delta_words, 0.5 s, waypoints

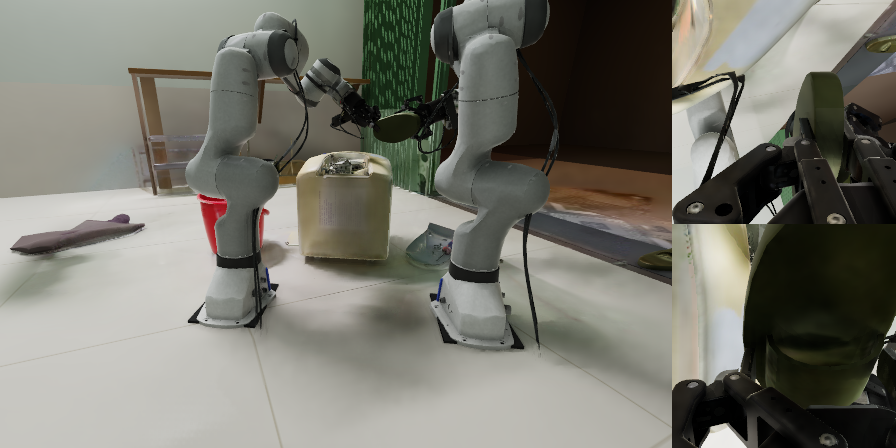R 222 39 1180, -93 37 -6, -37 -93 2, 85. L 159 44 1236, 65 59 -48, 73 -31 60, 20. Camera 485, 0 32 95, 100 0 0

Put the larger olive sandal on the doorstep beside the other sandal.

R right 1 up 1 tipaway 0 close 50 L left 1 close 14
